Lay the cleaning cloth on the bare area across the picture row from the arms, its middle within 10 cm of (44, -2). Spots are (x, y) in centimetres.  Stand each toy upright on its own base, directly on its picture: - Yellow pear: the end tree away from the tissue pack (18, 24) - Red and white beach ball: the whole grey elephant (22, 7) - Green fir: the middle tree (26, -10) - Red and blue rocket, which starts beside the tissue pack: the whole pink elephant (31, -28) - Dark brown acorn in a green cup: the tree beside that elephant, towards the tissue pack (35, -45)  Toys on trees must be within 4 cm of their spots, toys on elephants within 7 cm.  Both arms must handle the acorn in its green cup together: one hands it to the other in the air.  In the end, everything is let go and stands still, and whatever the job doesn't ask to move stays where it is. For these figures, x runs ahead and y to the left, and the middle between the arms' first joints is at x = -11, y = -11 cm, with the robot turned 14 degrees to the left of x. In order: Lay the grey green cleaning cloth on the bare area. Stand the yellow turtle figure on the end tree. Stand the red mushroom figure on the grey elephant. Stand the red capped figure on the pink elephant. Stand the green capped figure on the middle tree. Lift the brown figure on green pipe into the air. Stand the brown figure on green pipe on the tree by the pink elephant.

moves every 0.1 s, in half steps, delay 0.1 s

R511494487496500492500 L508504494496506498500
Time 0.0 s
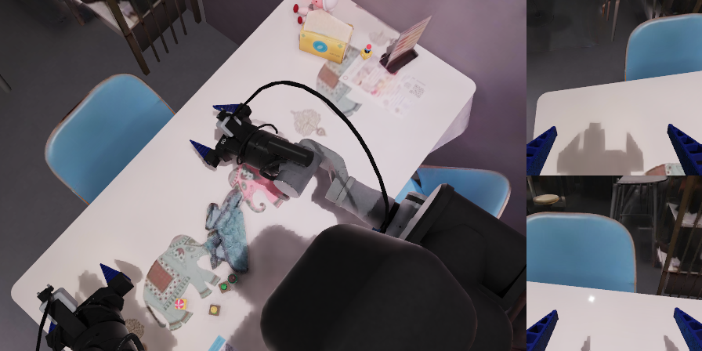C574 R463755358417527549550498587104e575718287 L412721260444555562574498568103e488720182

R521490473491500486500 L515508487494512498500
R528478463489502483500 L521512477490518498500e467484434
R534476456487502479500 L527518471488522497500e460478420
R534470454485500479500e526494509 L531520468486526497500
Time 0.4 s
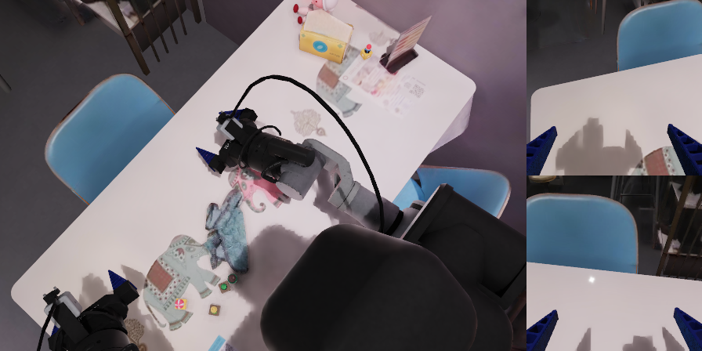C574 R468753352422541547550498587104e577718283 L416723257453559565581500559103e484718175

R536472454485500479500e530490531 L531520468486526497500
R534472452489498477500 L528520465486524497500
R532474450487500479500 L530520466486524495500
R534472454487500479500 L530520466486526495500
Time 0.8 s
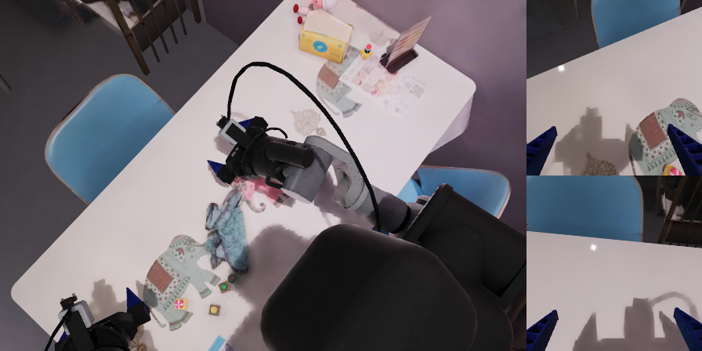C574 R476749342431559541550499586104e580717286 L423727251468567567591503542103e479714165

R534472452487500479500e494490546 L528520467486526497500
R530470453487500479500e489488555 L528520465486524497500
R532472454489498477500 L530520466486524495500
R530472453487498479500 L530520466484524495500e476470463
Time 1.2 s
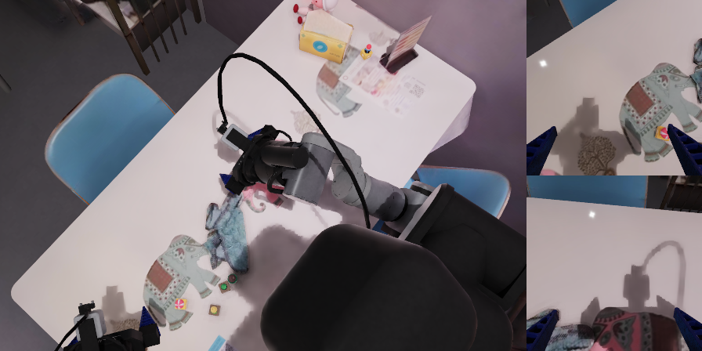C574 R484745332443575535551499586104e577716293 L430731245483575564597503522103e476710158

R528476457487498479500 L529520469486524497500e476468461
R515482471491500488500e482486541 L519514481492516498500
R511484477494500492500e492482544 L515512485494510496500
R521488479495498486500 L517510485492512496500
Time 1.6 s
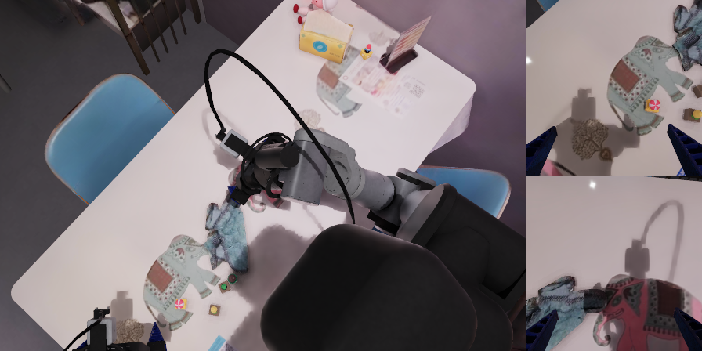C574 R489741324453584527551500586104e571714300 L435734240493580560600502508103e472705152

R515486479495500488500 L515512485492512498500e485478479
R513490485498498492500 L512508489496510498500e487476477
R508494492498498494500 L510508490496506498500
R508496490498500494500e500466544 L508506494498504498500
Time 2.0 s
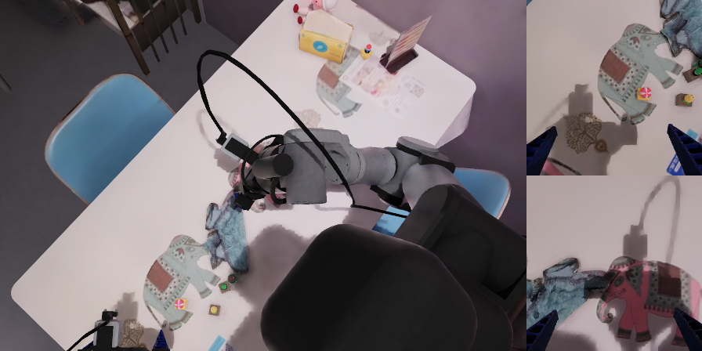C574 R493739320459588524551500586104e571707313 L438736237499582557600501501103e470702149

R508494494500500494500e500466542 L508504496498506498500
R506494492498498496500 L506504494
R506494492498498496500 L506504494496504500500e491484488
R508494492498500496500e497470530 L506506494e489482486
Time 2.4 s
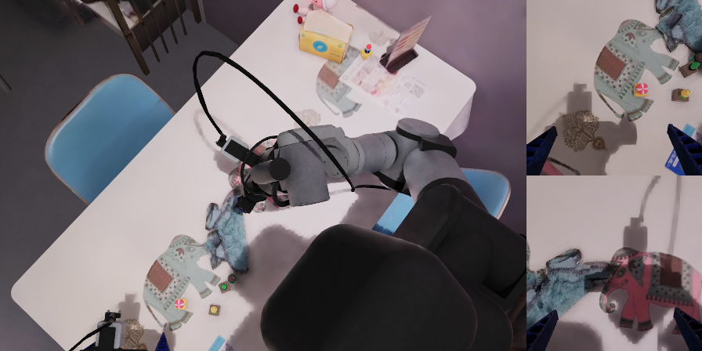C574 R494738318463590522551500586104e571701320 L439736236501583556600501498103e469701149

R506494494498500496500e497470530 L506504496498504498500
R502496498 L506504498
hold
hold
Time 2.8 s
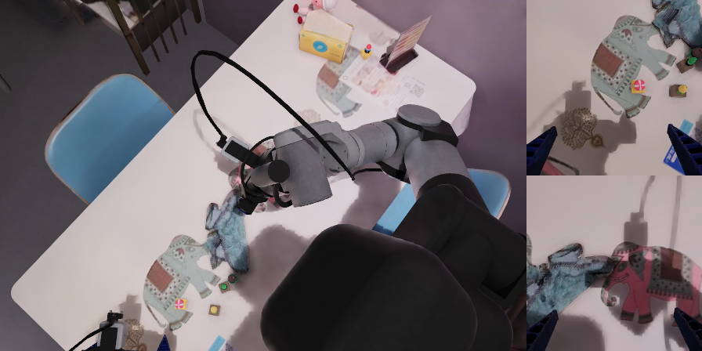C574 R495737317465591521551500586104e570697324 L439737236502584555600500496103e468699147

hold
R496506490500508498500 L514512501500502500494
R489512483498516498500 L528524503500504500494
R480518469494522496500 L540532504500504500488
R478522463494528494500e443472519 L542534504500504500490
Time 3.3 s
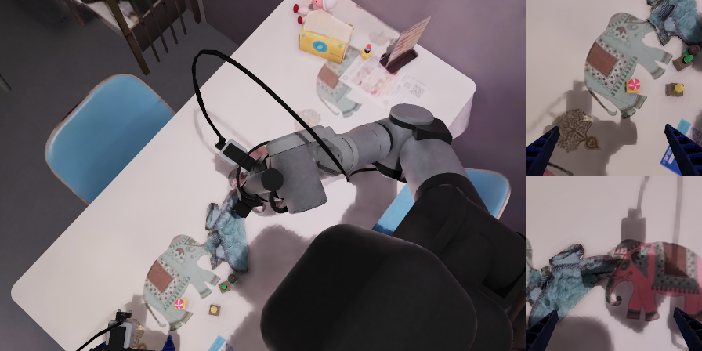C574 R494739315468592522559501581104e566696325 L443740236503584555600500494097e471700146

R476522461494528494495e437472515 L546536504500504498486
R478522463496530494495 L544536504500504498490
R476524459494530496495 L544536504500504500487
R476524459494530494500 L544536504500504500491
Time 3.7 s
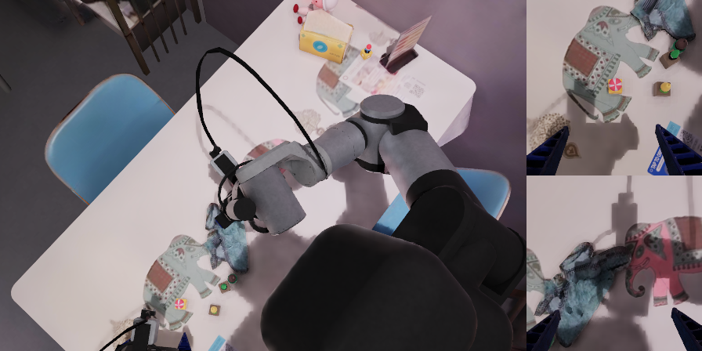C574 R489744307477594524576503564099e554692326 L451747237504584554600500491079e478702145

R478524461494532494500e439484489 L546536506500504498487
R476522461494532494500 L544534506500504498490
R476522461494530494500 L544534506502504500486
R478522463494530496500e453496476 L542534504502504500490
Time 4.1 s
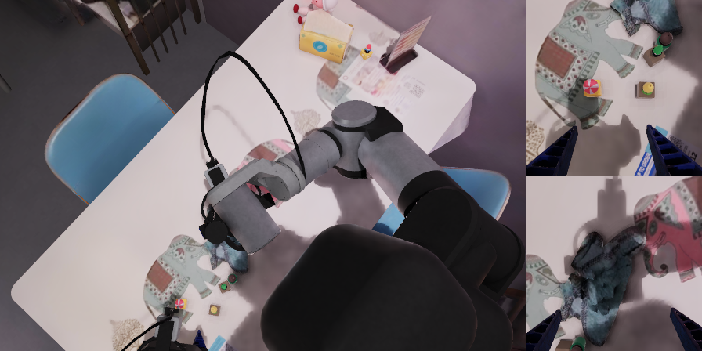C574 R484749298486596524590502544097e543691322 L460755238506584554599501489063e484704145

R487514477498518496500 L530522501500502498495
R489510483498512496494 L522518501500502498491
R489512479496516498494e474486495 L522518503500502500491
R489510479496516498500e474478499 L524518503500500498495
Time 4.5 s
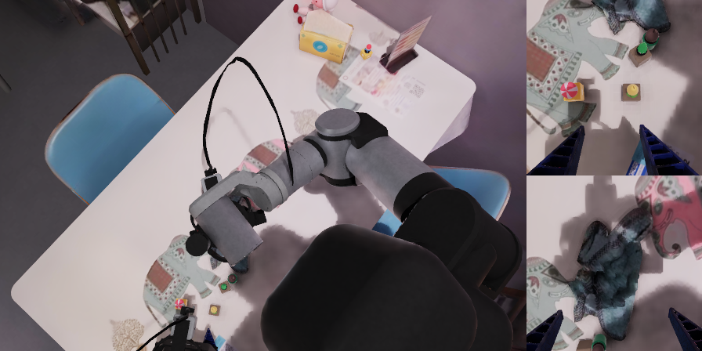C574 R481752293492597522596501529093e536691319 L465760238507584554599501486050e489705144

R489508488500512498500 L518514503
R494506492500506498500 L510510500
R496504492498504500500e486476507 L510508500500502500493
R496502492e485468513 L510508502500502500493
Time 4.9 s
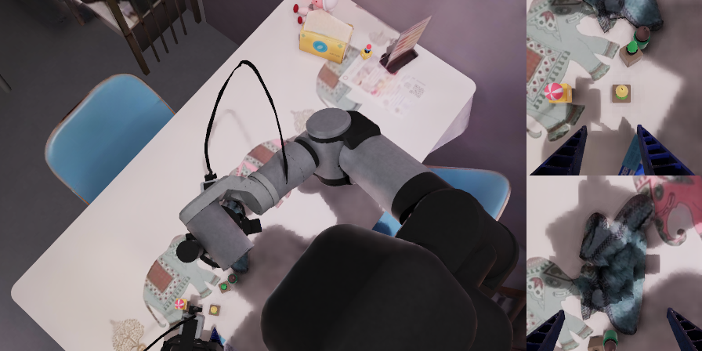C574 R480754290495598521598500521092e532688318 L469762239508584554599500486046e492706144

R496502498502504500500 L510510502
R496504494500506498500 L510510502
R496504492498506498500e484478503 L510508502
R496502492e482468509 L510506502
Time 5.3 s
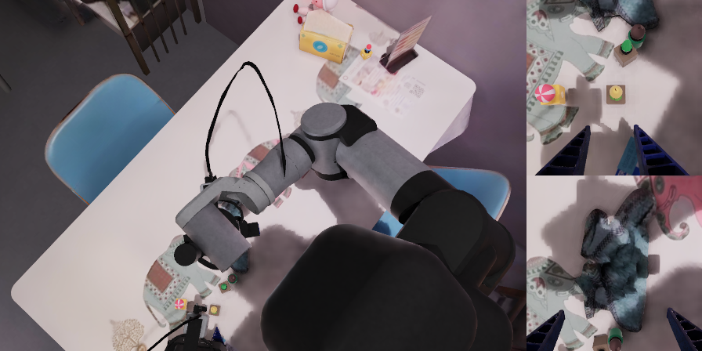C574 R479754289496598520598500518092e530684319 L470764239508584554599500485042e493706144

L506504500
hold
hold
hold
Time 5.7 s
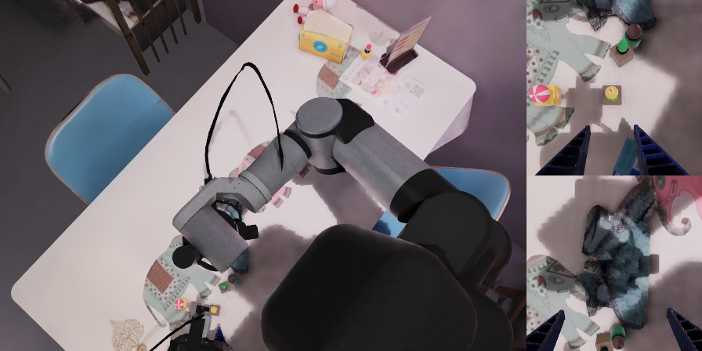C574 R479754288496598521599500517092e528681320 L471764239508584554599500485042e494706145

R500518506 L500512508
R500538510 L503522516
R505552514 L503530522
R505554514e504506500 L503534524
R503556512e502506498 L503534524
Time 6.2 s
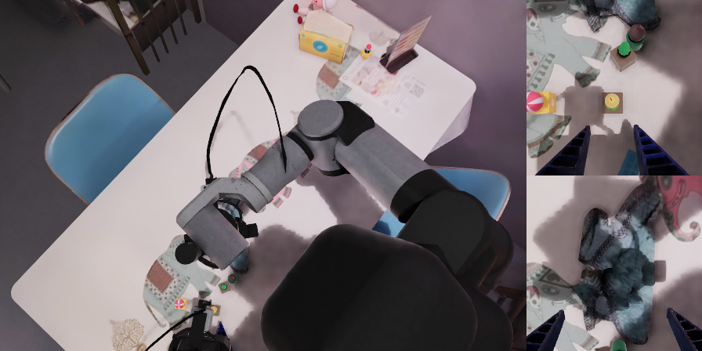C574 R479762290496598520599500517092e530683320 L472769242508584554599500486042e495708147

R501556516 L505534524
R500554510 L503530520
R502550506 L503526516
R500540506 L503522514
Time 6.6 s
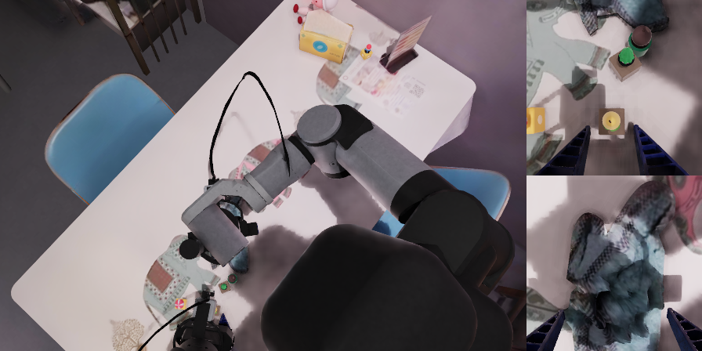C574 R478773293496598521599500516092e531686319 L472776246508584554599500486042e495711151

R500534504 L503520514
R500518500500500500460 L500510508500502500460
R502510498500500500460 L500502504500502500460
R506506496500500500460e504510494 L500500502500500500474
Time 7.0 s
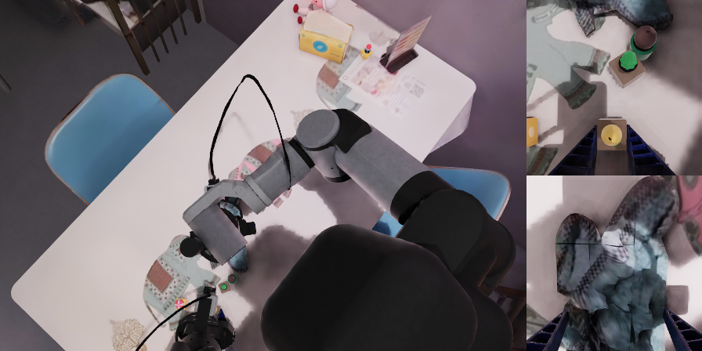C574 R477777294496598521599501516076e531687318 L473779248508584554599500485025e495712154

R512506497500500496460 L500500500500500500478
R514506495500500496460 L500500500500500500478
R512506495500500496462 L500500500500500500478
R512508497500500496471
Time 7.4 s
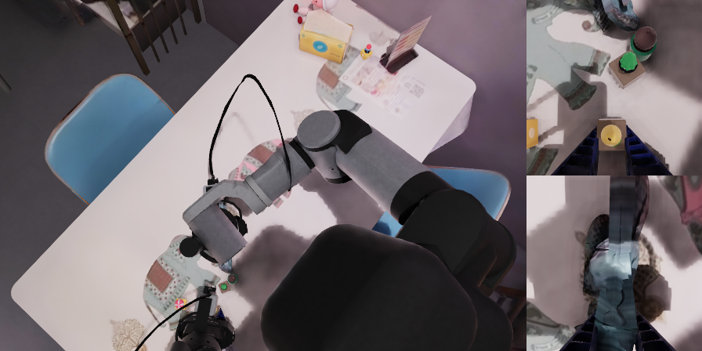C574 R477777295495598521599501516029e531688318 L473779248508584554599500485023e495712154

R512508497498500498471
R510506496498500498471
R510478496 L500480500
R510452496 L500460500
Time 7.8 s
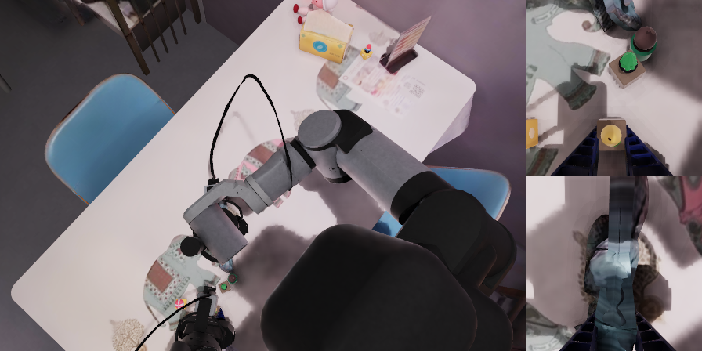C574 R478777294496598521599501516029e531687318 L473779248509584554599500485023e495712154

R498416498 L498436500
R496396498 L498422500
R494412498 L496432504
R494434498 L494450504
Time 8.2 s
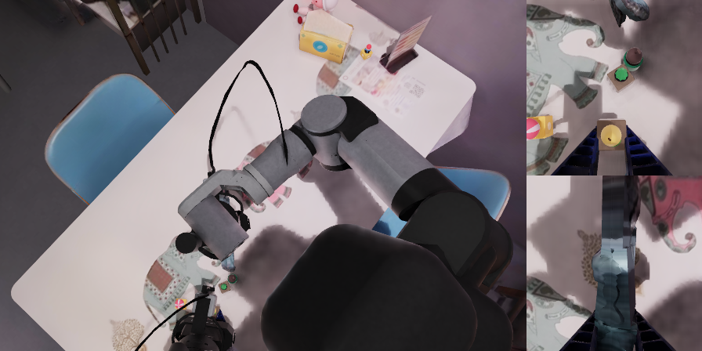C574 R479760294497598520599500516029e531681322 L473766248509584554599499485023e493712153

R498466498 L496474500
R496488500e494486502 L496490500
Re496492502
hold
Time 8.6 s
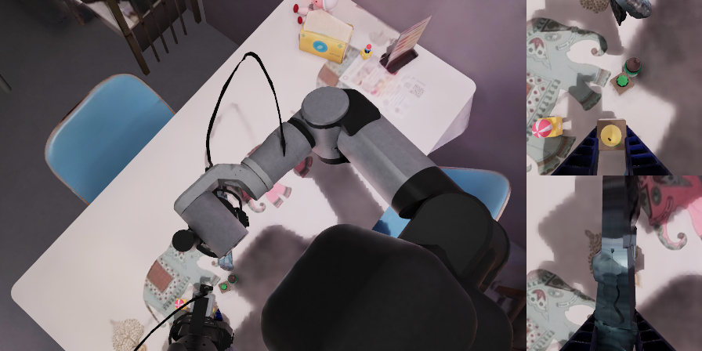C574 R479754294497598520599500516029e530678324 L473762248508584554599500485023e492712153

hold
hold
R485500513502506504490 L480502495500494500490
R469500526504512510490 L459506490500486500490
R456500536505516514490 L445510487498482500490
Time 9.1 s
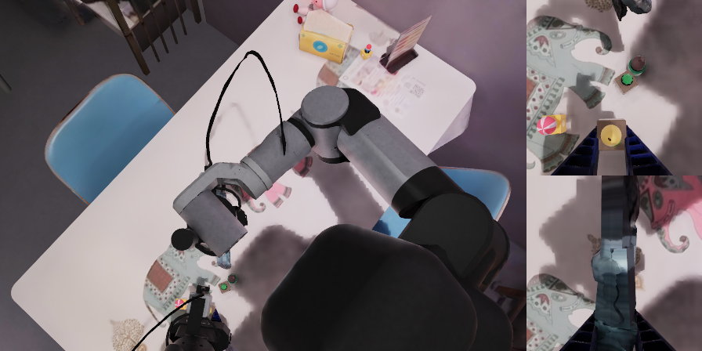C574 R477754296495598522599502513029e530677324 L470762248507583555599500488023e491712153

R450500538505518516490 L443512485498482500490
R448498545505522518490 L439510485500480502490
R448498543503520518490e496492500 L439510485500480500490
R450500542505520516490 L441512485500480500490
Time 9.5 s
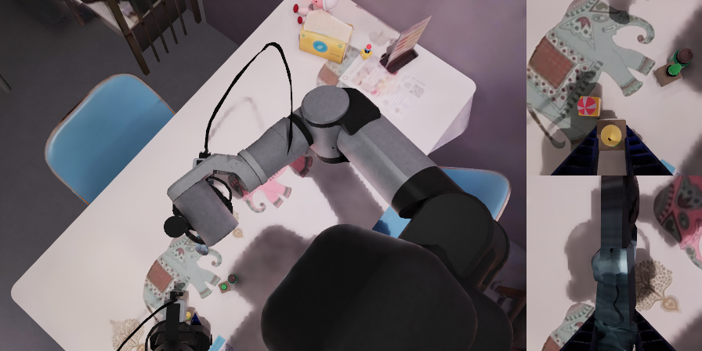C574 R466754304487596526599514500029e530677324 L458764245499584554600500502023e491711153

R450498546507520516490 L439510485500480500490
R450500538505520516490 L439510485500480500490
R450500538503520516490 L439510487500480500490
R450502538503518516490 L441510487500480500490
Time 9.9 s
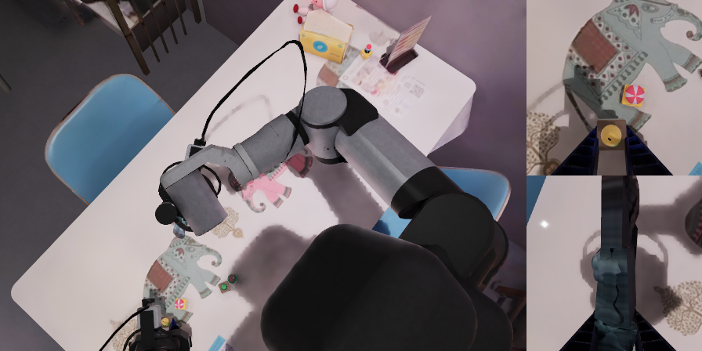C574 R456754313480593532596526486029e528676323 L446766242491584554599500516023e489711153

R450502540505520516490 L439510487502482500490
R450510536505518514490 L439510485502482500490
R452518536503516514490 L439510485500480500490
R460532534503514512490e487526471 L441516487500480500490
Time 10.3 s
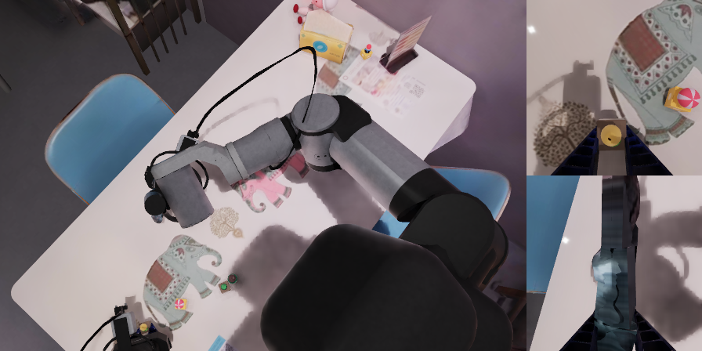C574 R445756322474589538589537474029e525678320 L433768238484584552596500529023e487712155

R467542530502510508490e484530467 L445520487500484500490
R485532511 L468514492500490500490
R492528508 L480518495
R488534507 L484526497
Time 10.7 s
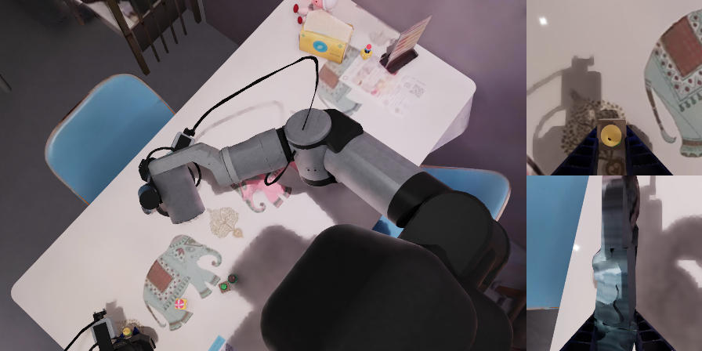C574 R440762327472587541586542470029e523682315 L424771236479584551592500538023e485712157

R492536506 L486526495498496500490
R496528506 L490518498
R496522502 L494516500
R496518500 L496516500
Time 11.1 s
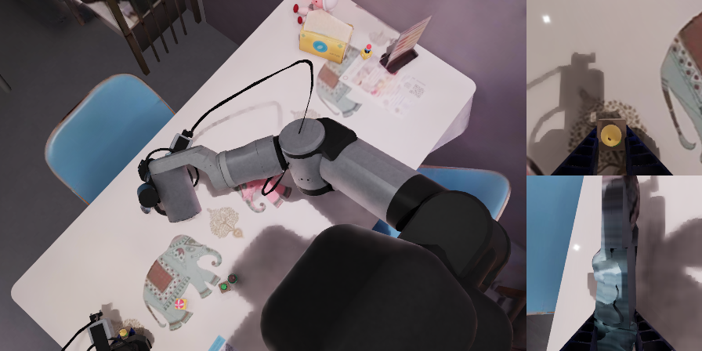C574 R438768329472587540586542469029e521684311 L421775235478584550592501540023e484713158

R498516500 L498516502
R498514500 L500514502
R498514500 L500512502
R496514500 L500512502
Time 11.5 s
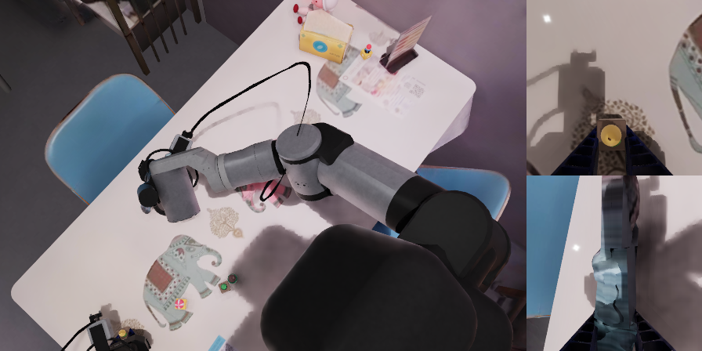C574 R437771329472587540586542469029e520684309 L420778235478584550592501540023e484713159

R498514500 L500510502
R500508498500500500540 L502506502502500498522
R500502498500500500539 L502502504502500498522
R500502496500500500532 L500502502500500500518
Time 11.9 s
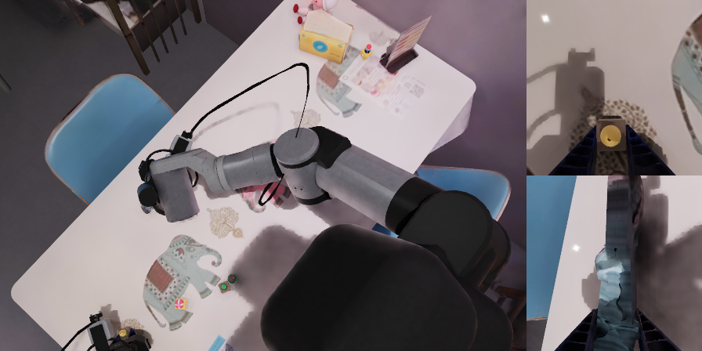C574 R437772330472587541586542469045e519685308 L420779235478584550592500540034e484713159

R500502496500500500512
R500502496
R500502496
R500502496
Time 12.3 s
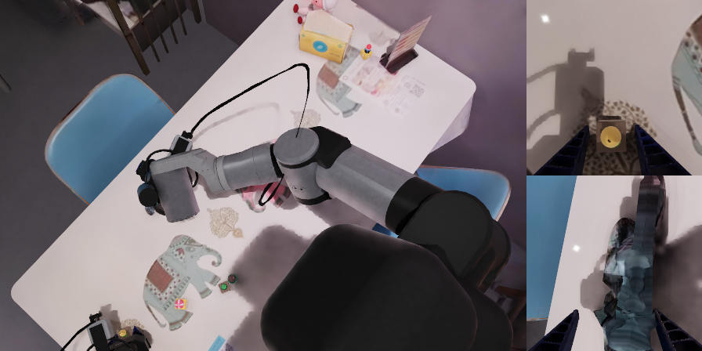C574 R437772330472587541585542469067e519685308 L420779235478584550592500540044e484713159

hold
hold
hold
hold
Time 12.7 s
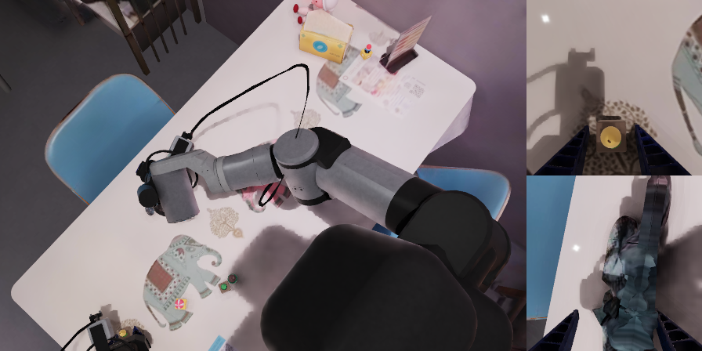C574 R437773329472587541585542469067e519685307 L420779235478584550592500540044e484713159

hold
hold
R504478492 L502494498
R509454486 L502490496
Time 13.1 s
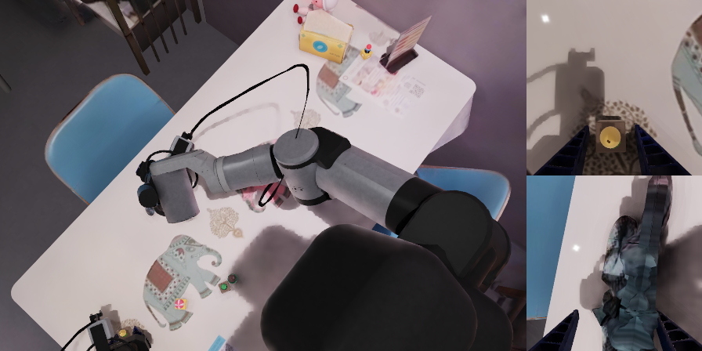C574 R437772329472587541586542469067e520685308 L420779235478584550592500540044e484713159

R509438484 L502486492
R509432480 L501484488
R513432477 L503482488
R517432481 L503482488
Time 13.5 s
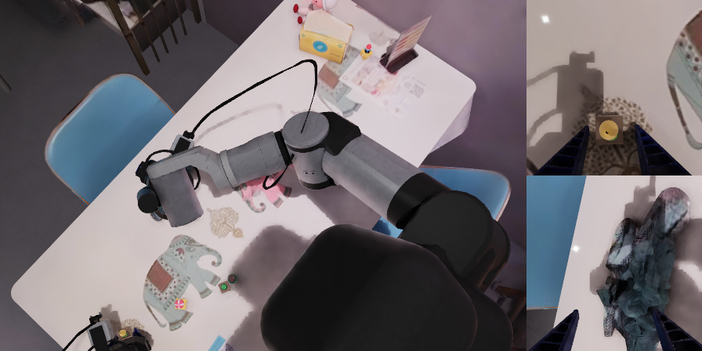C574 R440761325473587541586541469067e523682315 L421776234478584550592500540044e484713158

R530440491502496498500 L501480488
R540446500502494496500 L503480488
R551462514502494496500 L505480488
R557474521504492496500 L508480490500502500500
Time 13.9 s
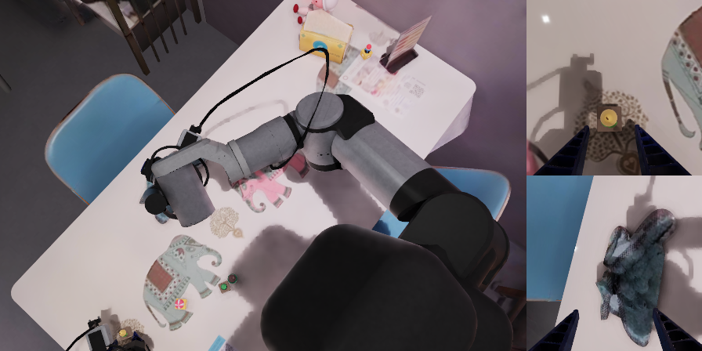C574 R447749324474587541587540472067e528678322 L422773232478584550592500540044e485712156

R563488525504492494500e550504532 L510482494500504500500
R561494527504492494500e551506528 L510484496500506500500
R561496529504494494500 L514486497500508500500
R563494529506492492500 L516488497500506500500
